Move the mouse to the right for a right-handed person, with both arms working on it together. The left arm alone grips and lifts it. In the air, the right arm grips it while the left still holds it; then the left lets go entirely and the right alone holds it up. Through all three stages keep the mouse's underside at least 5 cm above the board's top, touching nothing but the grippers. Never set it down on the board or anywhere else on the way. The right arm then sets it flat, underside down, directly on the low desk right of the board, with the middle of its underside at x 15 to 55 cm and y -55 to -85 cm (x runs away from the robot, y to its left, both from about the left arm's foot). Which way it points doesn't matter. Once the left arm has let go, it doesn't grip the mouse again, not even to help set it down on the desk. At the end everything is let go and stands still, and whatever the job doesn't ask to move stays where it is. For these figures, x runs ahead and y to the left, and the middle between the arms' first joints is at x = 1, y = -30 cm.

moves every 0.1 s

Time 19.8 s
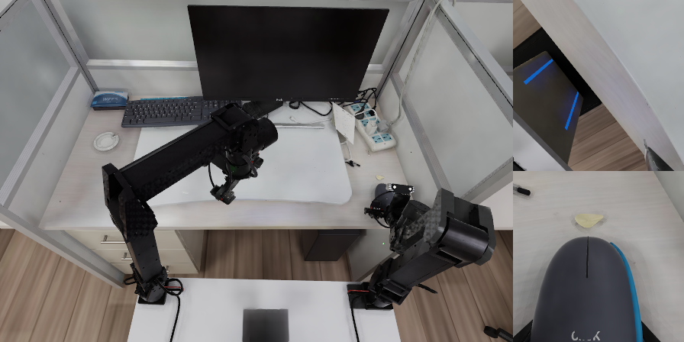C557 R612709360511554583599501487060 L493665342497600501553501585087

R500507500
R500504500
R500505499
R499508499
R499507498
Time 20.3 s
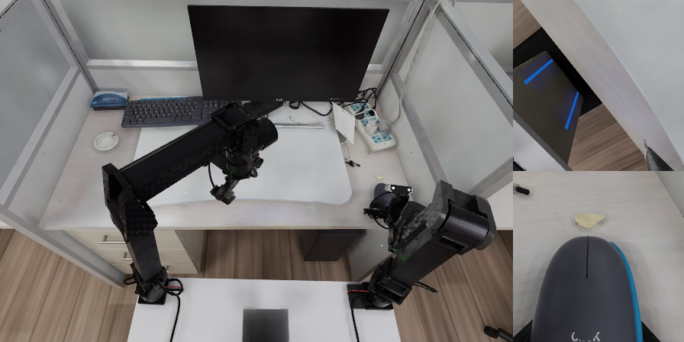C557 R612711361511552585599500487060 L493665342497600501553501585087

R499509497
R499512496497501501490
R500500500500500500490
R500500500500500500490
hold
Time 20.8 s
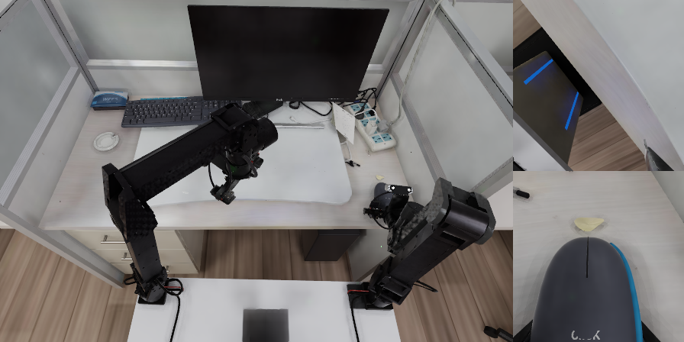C557 R612711362511550586599500487060 L493665342497600501553501585087

hold
hold
hold
R500501500500500500521
R500501500500500500521
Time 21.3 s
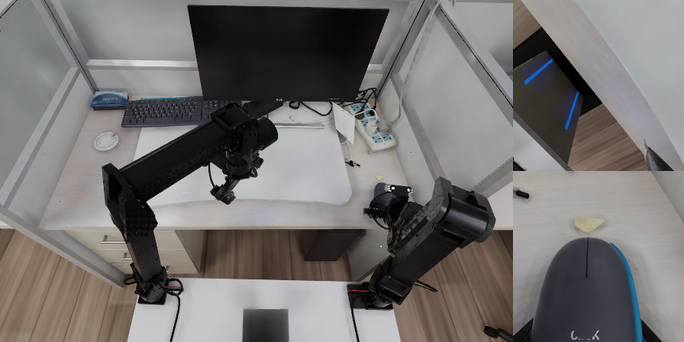C557 R612711362511550586599500488069 L493665342497600501553501585087

R500501499499500500519
hold
hold
hold
hold
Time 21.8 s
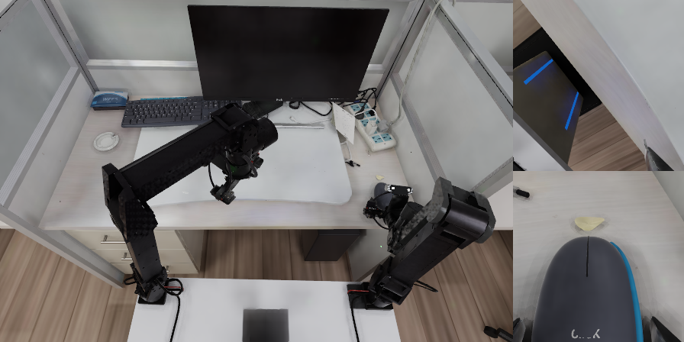C557 R612711362511551586599500488080 L493665342497600501553501585087

R500494498
R500487496
R499477491
R498473485
R497475481
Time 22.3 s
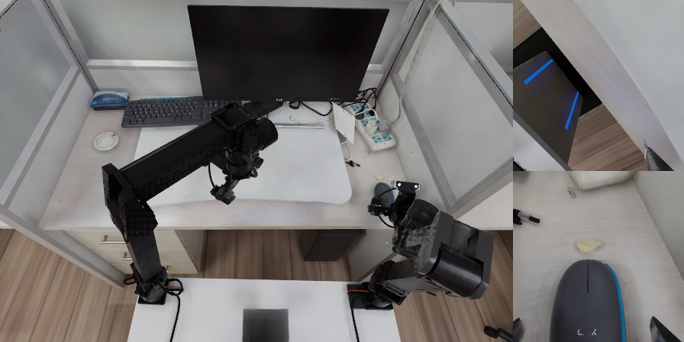C557 R612699359512548587599498487080 L493665342497600501553501585087

R496480479497500502500
R496486483497500502500
R497491488497499502500
R498497493
R499499497
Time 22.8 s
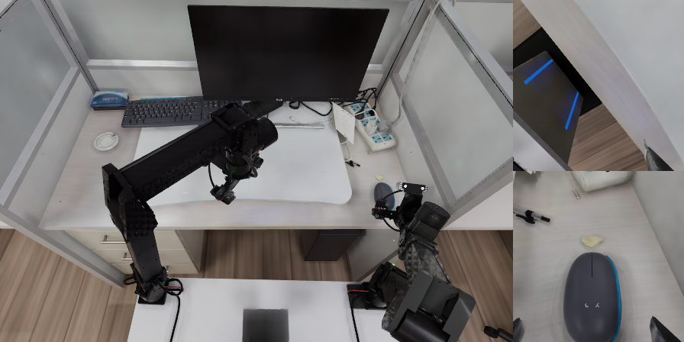C557 R611694353511550586599500488080 L493665342497600501553501585087

hold
R501498501
R501498501
R501498501
hold
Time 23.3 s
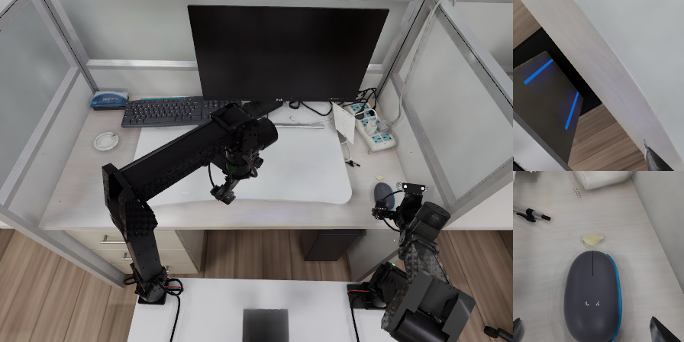C557 R611694353510551586599500488080 L493665342497600501553501585087

hold
hold
hold
hold
hold
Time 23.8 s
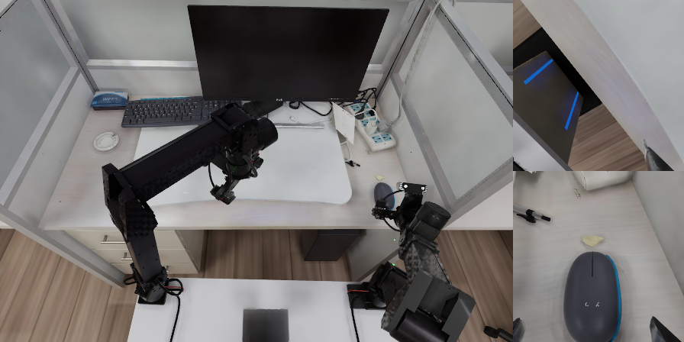C557 R611694353510551586599500488080 L493665342497600501553501585087

hold
hold
hold
hold
hold
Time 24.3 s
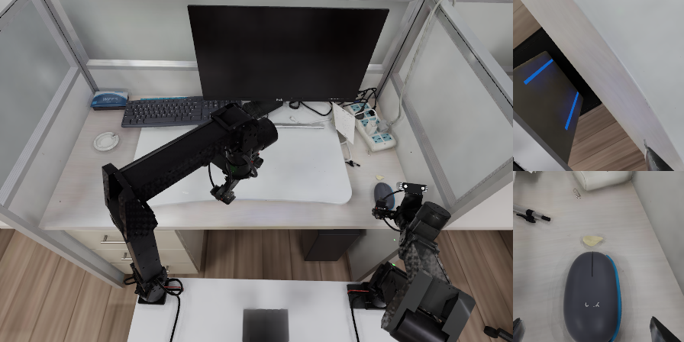C557 R611694353510551586599500488080 L493665342497600501553501585087

done
